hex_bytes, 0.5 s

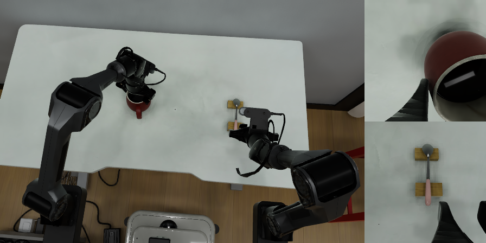R 228 986 288, 4 83 56, 100 0 -8, 35. L -145 1070 433, -2 100 -5, 86 0 -51, 82. Camera 1151, 1 95 30, 100 -1 0

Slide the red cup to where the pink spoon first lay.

7FA8007FB800800800A487FA8098447F47E77F096F
